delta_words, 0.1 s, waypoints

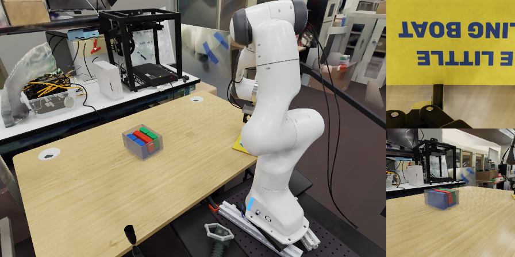R 339 689 1026, 0 100 0, -86 0 50, 75. Camera 693, 0 55 84, 100 0 0

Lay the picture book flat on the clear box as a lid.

R left 22 up 7 near 35 ccw 1 close 1
